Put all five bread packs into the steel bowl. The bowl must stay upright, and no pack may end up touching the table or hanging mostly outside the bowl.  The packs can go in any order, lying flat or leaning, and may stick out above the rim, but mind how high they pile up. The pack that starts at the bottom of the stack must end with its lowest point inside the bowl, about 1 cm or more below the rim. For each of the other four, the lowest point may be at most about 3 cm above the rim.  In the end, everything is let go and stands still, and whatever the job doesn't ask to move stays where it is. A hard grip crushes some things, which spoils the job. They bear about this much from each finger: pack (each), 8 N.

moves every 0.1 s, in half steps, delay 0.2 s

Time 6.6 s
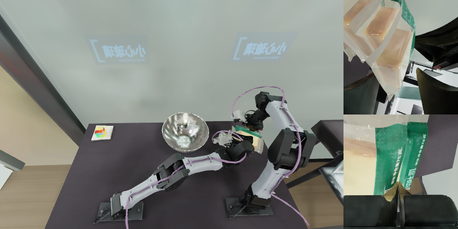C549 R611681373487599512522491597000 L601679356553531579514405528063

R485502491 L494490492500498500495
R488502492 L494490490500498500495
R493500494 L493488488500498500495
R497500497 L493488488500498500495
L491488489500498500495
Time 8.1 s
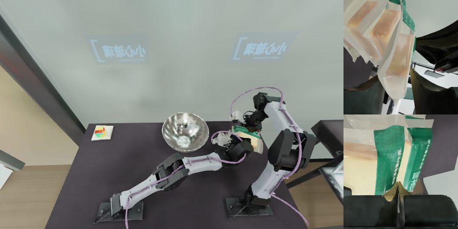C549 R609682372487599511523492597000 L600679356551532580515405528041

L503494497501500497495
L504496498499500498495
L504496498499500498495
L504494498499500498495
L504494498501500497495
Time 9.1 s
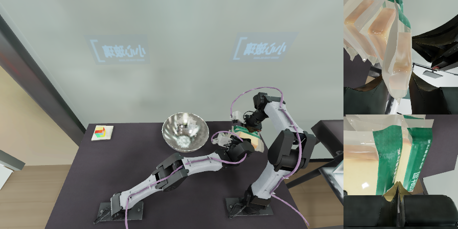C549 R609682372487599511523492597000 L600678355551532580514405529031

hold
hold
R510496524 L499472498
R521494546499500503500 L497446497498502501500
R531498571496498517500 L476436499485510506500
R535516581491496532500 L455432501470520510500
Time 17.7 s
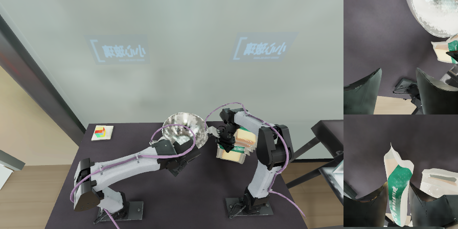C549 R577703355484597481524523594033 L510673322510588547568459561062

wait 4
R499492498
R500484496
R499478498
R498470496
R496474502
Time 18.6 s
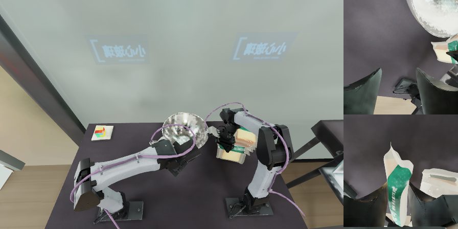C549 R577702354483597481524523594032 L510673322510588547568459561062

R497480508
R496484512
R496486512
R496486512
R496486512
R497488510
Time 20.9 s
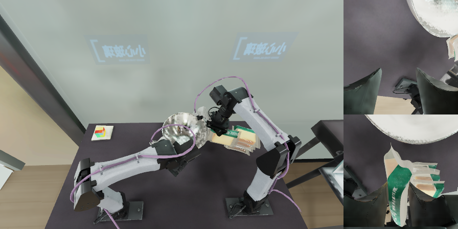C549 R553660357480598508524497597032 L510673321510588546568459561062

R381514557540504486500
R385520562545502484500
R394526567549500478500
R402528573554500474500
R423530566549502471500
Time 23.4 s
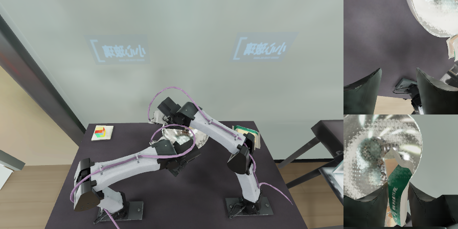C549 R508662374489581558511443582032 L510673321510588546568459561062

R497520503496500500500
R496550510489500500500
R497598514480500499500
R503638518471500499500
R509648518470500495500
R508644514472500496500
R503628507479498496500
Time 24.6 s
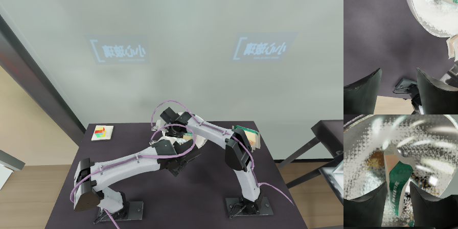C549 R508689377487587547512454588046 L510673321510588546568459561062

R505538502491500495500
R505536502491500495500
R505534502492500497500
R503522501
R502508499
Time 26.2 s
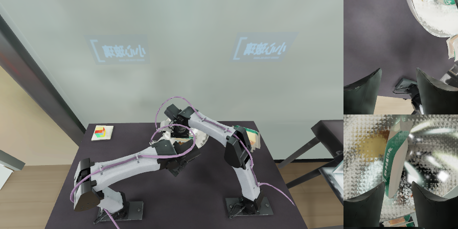C549 R518689375492596527499473596047 L510673321510588546568459561062

R612438547496494512495 L595496541514500486500
R614444542500504506495 L624490555520500479500
R622444534502512504495 L641484563526500474500
R630442531503518503495 L637484565527498476500
R644444523504522498495 L637486565529496475500
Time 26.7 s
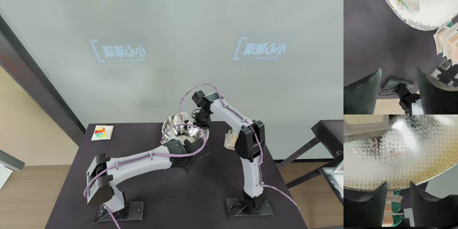C549 R547686384489599511497489599038 L527674328521583552563448558062

R648444519504524498495 L639488564528494473500
R645444505504522498495 L637494560528494473500
R643442500504522498495 L638500558527492472500
R641444485502522499495 L639506555528492469500
R639446482502522499495 L638510552528490469500
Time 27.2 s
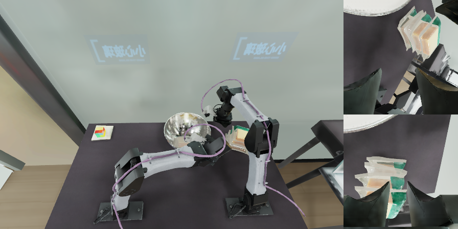C549 R580685387493600503517498599029 L559675340537567565548427548062

R630462494507510517495 L634522547529488466500
R620474513512500534495 L630528544528486463500
R582488531518486544495 L602532532525488470500
R543506547522476549495 L575532525519488477500
R501506539517476536495 L540512518514490488500
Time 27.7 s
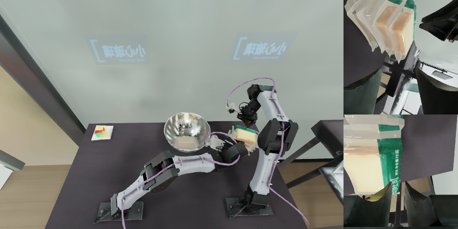C549 R611681384486599502532503595021 L589680348550541576522409534062

R479494528514480523495 L517492515510492494500
R476480516513488512495 L505480511507494497500
R481478512511492506495 L505476511505496496500
R483480507508494503495 L506480508506496498500
R484480504505496502495 L506480508506498498500
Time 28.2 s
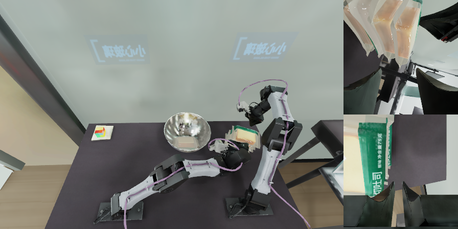C549 R616685388469595505524503597012 L596686350550533580514406530062

R490480506505498502495 L503488507
R493480505506498500500 L502502504
R495486504 L501506502
R496490500 L501506502
R496490500 L501504502
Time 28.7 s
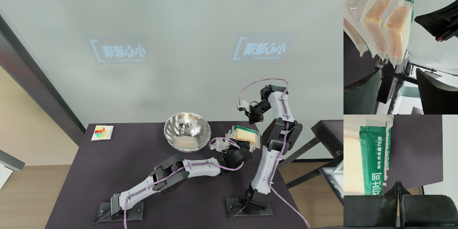C549 R615684389467594507523501597000 L597682351550531581513405528062

R498490501
R500492500
R500492500
R500494500
hold
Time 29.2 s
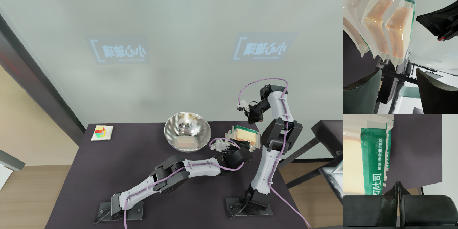C549 R614683389467594507522500598000 L597683351550531581513405528062

hold
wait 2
R498516494 L509512516500494500500
R494528490 L518524534500490500500
R486540476 L517530543498492501500
R483544468494502502500 L512530545498494501500
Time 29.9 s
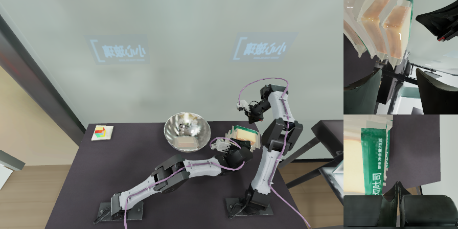C549 R614683390468594509522498598000 L599682352550530582512405528062

R483532459493502503500 L501516539498494501500
R484520457493502503500 L496502528
R485510459494504502500 L496498512
R483508459 L497500503
R482510456 L497506503
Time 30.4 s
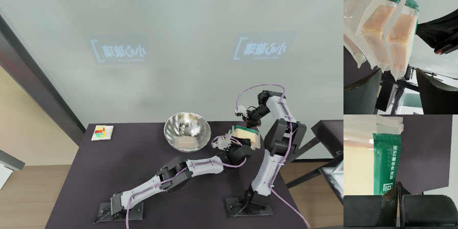C549 R611688384467594508521499598000 L601686357547530583512405528062

R481514454494502502500 L497508503
R484516455494502502500 L497506503
R484518457494504502500 L499504503
R490516470493504503500 L499504503
R492516480493504503500
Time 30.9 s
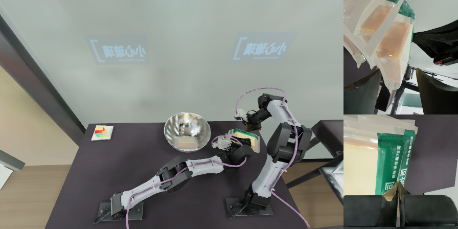C549 R609687377468594509521497598000 L601686357547530583512405528062

R494518485493504503500 L498496501
R494518485493504503500 L497492497
R495518487493502503500 L496490495499500498495
R495518489493502503500 L494490492500500500495
R496514491493502503500 L494488490500500500495
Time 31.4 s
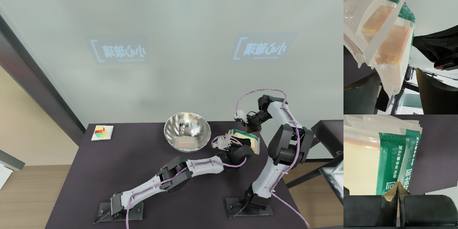C549 R608687375468594510521497598000 L601687357547531583512405529061

R498512494 L494488490500500500495
R498510496 L493486488500500500495
R499510498 L493484488500500500495
R499508498 L494480490502500499495
R500506500 L494476490501500497495
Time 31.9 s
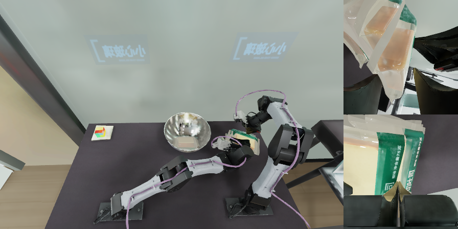C549 R608688374467594508522499598000 L601688357546531583512405529053

R500506500 L494476492501500497495
R501506502 L494472492501500497495
R501506502 L497464493502500495495
L497464497502500495495
L497466499502500495495
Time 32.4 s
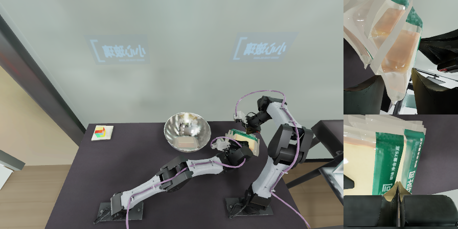C549 R607689374467594508522500598000 L600690357546533583514406530045

L500474500503500497495
L502484499501500497495
L502496499500500500495
L502500499500500500495
L502500499500500500495
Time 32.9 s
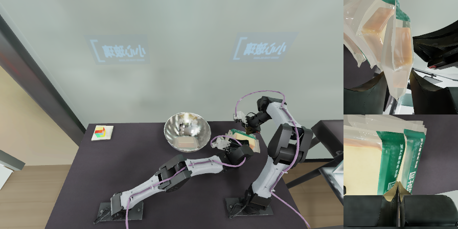C549 R607689374467594507522500598000 L600685357546531583512405529037

L502500499500500500495
L502500499500500500495
L502500499500500500495
R509496522 L498474496500500500508
R517492543502498499500 L498446494
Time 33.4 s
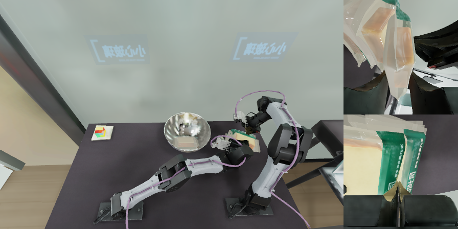C549 R607689374467594507522500598000 L600685357546531583512405529033

R526494569503480497500 L472424494493504509500
R533496581505462496500 L448406493489506515500
R533502575507454497500 L412404495480508519500
R529506560509454496500 L384420496472510522500
R521500537509468496500 L365456512465506521500
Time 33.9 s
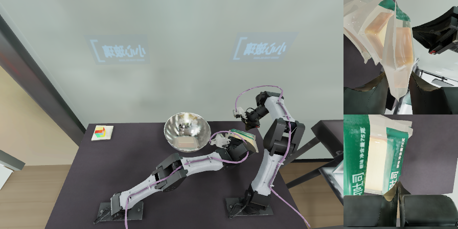C549 R610690384465594501513504599000 L593679354542541580525409534033

R517492521511480495500 L359484521464502517500
R515488509508488494500 L364506526461498511500
R513488505507492495500 L368514526462494507500
R513488505505494496500 L370510532463488500500
R513488505504496494500 L371506538464484495500
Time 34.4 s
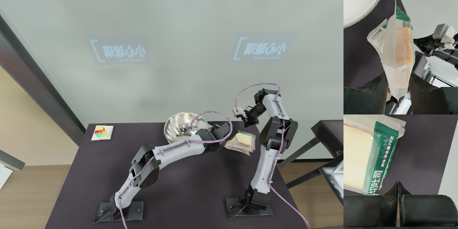C549 R611692389464593498498502600000 L563666358533562571537422551033

R512492504504498494500 L368506532465482495500
R511498500 L366508527467480494500
R506498500 L367516513471484499500
R504498498 L368522504475488502500
L393528496479494506500
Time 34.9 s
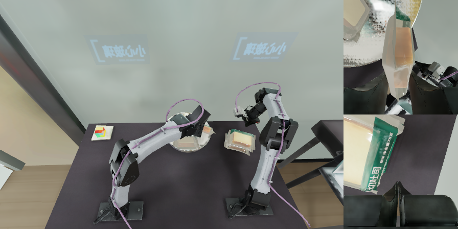C549 R612691390466594498495500600000 L533663367523575562528434570033

L416530491481498508500
L459530489487504505500
R501498497 L483530490489506505500
R501498497 L496528491491506504500
L499526492491506504500
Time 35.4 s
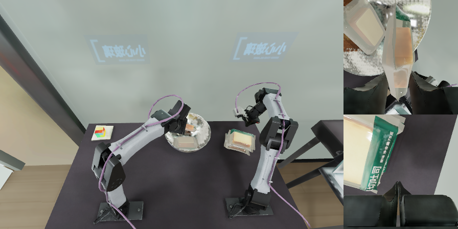C549 R612691390467594498495500600000 L514663368517580558523440577033

L497526493493506503500
L498526494493504503500
L498524494493504503500
L499514498
L500512500
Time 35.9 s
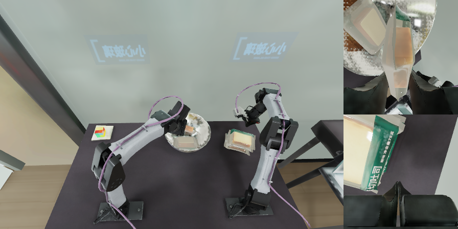C549 R613691389467594498495501600000 L514665367517581555525442577033

L500512500
L500510500
L500510500
L498508501
L501508502
L501508502
L501506502
L501506502
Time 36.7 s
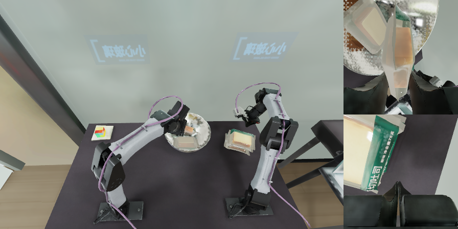C549 R613691389467594498495501600000 L514665367518582554526443578033

hold
hold
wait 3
L507518506
L513538510
L521572513
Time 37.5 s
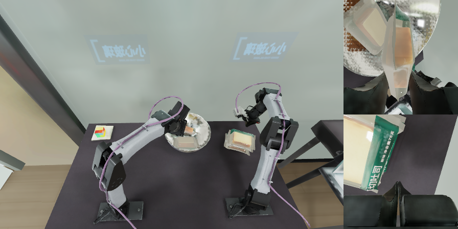C549 R613691389467594498495500600000 L514667367518583554526444578033

L523594514
L519592514
L513580512
L510558513
L508544514
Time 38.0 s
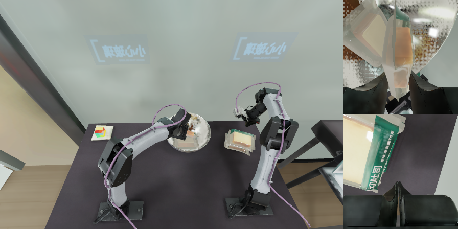C549 R613691389467594498495500600000 L517682370517583553527444578033

L504526509502498499519
L502512506502498499519
L502502504502500499512
hold
hold
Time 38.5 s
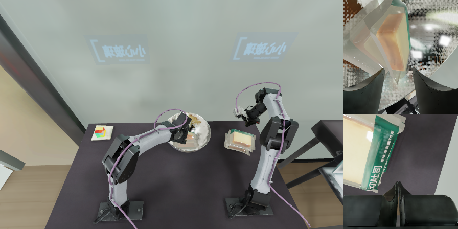C549 R613691389467594498495500600000 L518690372517583553527444578051

hold
hold
hold
hold
hold
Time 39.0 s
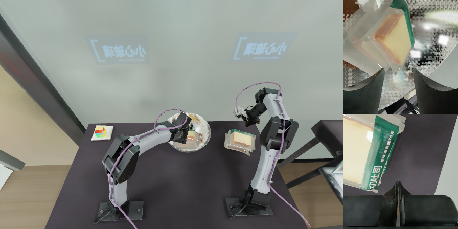C549 R613691389467594498496500600000 L518690372518582554526443578051

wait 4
L497478482
L496456465
L512428461506502500500
L532392467517506495500
L580362489535514490500
L611344513547518487500
L630354505549524493500
L637386491545526499500
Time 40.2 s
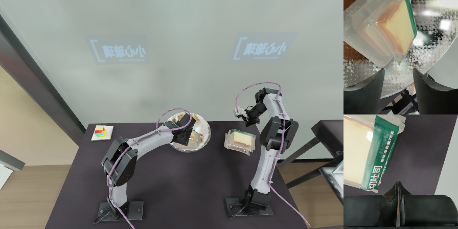C549 R613691389467594498496500600000 L523682367518581556532441574051

L637442461535530507505
L635468438528532510505
L626486418522534511500
L623492409518534508500
L623502415520528501500
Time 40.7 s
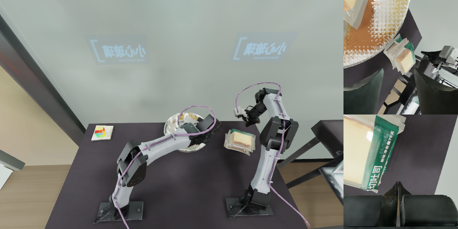C549 R613691389467594498496500600000 L552669361532567567546427551056

L629512425521522494500
L631530451521508483500
L630544470521496472500
L617558502519480457506
L604568522517468446506
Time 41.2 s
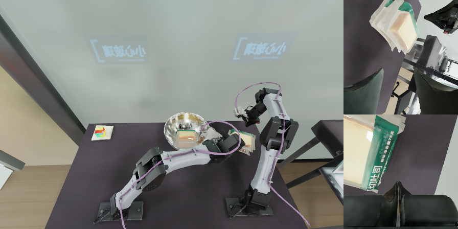C549 R613691389467594498496500600000 L579676346546557568550420533056

L570558529511464448500
L543548526505466455500
L522506512504476468500
L516468502503486475500
L515448494503494481500
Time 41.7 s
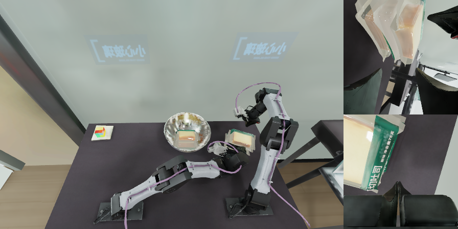C549 R613691389467594498496500600000 L595696350547537580523407529061

L518448491502496484500
L517452489501498487500
L519454488501500487500
L514468486501500491500
L507482491
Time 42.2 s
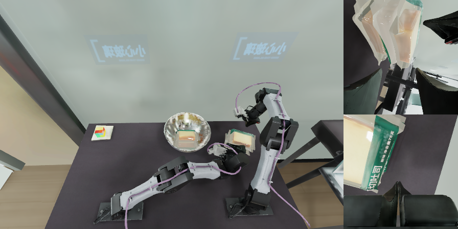C549 R613691389467594498496500600000 L595695352545533583515405529061

L502486499
L499490503
L499492503
L499492503
L499492503
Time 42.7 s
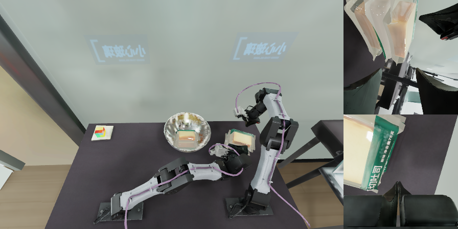C549 R613691389467594498496500600000 L597692350546531583512405529061

L499494503
L499494503
L499494503
L499494503
L501494502
L500494500
L500494500
L500496500
hold
L500496500
L500496500
L500496500
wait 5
L502508521
L504520542
R491520495 L510524552
R483540490 L512544560
R477540475 L508572540496502510500
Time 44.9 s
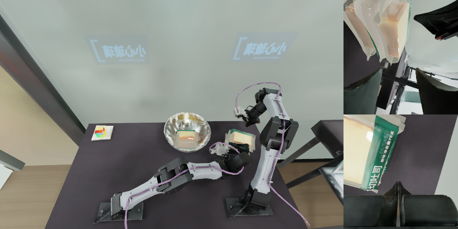C549 R613691390467594499496500600000 L598688352547528584508404528061

R474526468 L506592515495504515500
R475506465 L506590500495506515500
R475496465 L507580495495506513500
R472494464 L508572494496506512500
R469498461 L508572494496506512500
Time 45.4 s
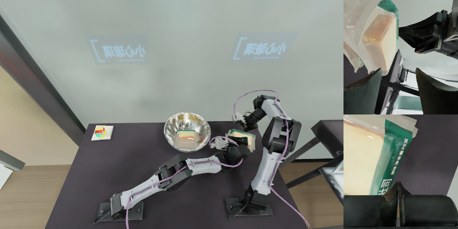C549 R611698384467594499498501600000 L599686360545527585505404527061

R469502461 L505568496496504512500
R468506453493496503500 L500562496496504512500
R470508458489496505500 L499556498496502510500
R472512468487496505500 L494552502496502510500
R473516472486496503500 L492544506497500510500
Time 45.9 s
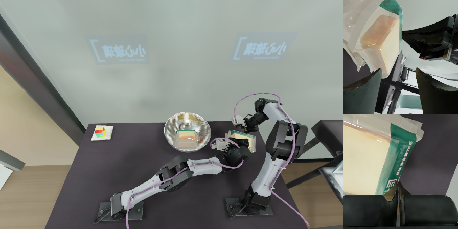C549 R610696379468595505497494600000 L600688358547527584507404527061

R474516474486496503500 L489538505497500510500
R474516474486496503500 L488536503497500510495
R475516476486496503500 L487536499497498510495
R478514477487498505500 L485534500497498508495
R483514479489500505500 L481532501497498508495
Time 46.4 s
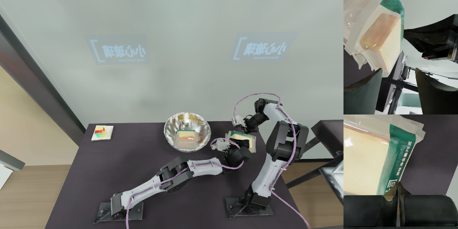C549 R609696379469595505497494600000 L601689357548527583508404527058

R486514482489500505500 L481530506497496508495
R489512483491500504500 L481526506497496508495
R490510487493502503500 L480520510499496507495
R491510489493502503500 L479518513499494507495
R494508490493502503500 L478516515499494507495
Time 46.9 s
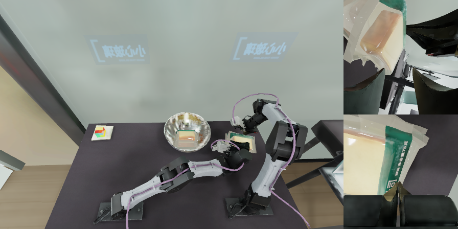C549 R607697377468595502495496600000 L602691355549528582509404528048

R494508490493502503500 L478514515499494507495
R494508492494502502500 L478512515498494505495
R495508493 L479508517500492504495
R497508493 L480504519500492504495
R498506494 L480502519500492504495
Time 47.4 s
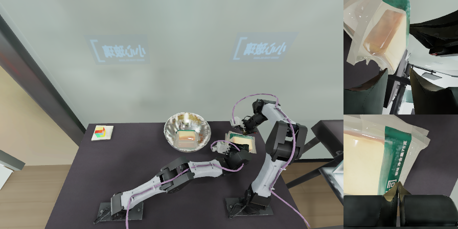C549 R607697377468595502495497600000 L602692354550530582510405528038

R498506494 L480500521501492502495
R498506494 L482496520501492502495
R498506494 L482496520501492502495
R498506496 L485492521503492501495
R498506496 L485490521502492499495
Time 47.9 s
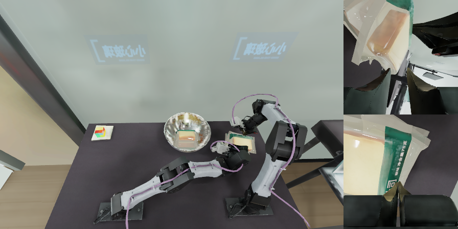C549 R606697377467594501495497600000 L601694354550531581511405529028

R498506496 L485488521502492499495
R498506496 L485488521502490499495
R498506496 L486486523502490499495
R498506496 L486484523504490498495
R498506496 L486482523504490498495
